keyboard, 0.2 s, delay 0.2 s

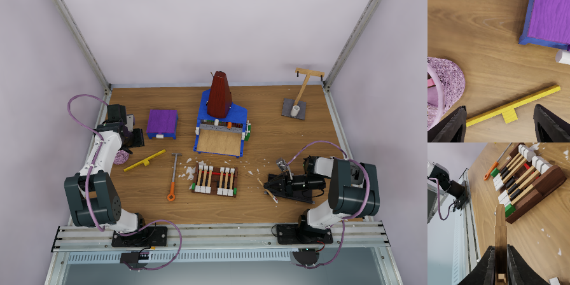R 198 878 312, -95 31 2, 24 70 67, 9. L -328 846 488, -5 92 39, 98 -3 18, 56. Camera 968, -1 87 50, 100 1 0

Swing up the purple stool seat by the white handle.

R> x9 L> d16 f13 w2 i3 e2 j1
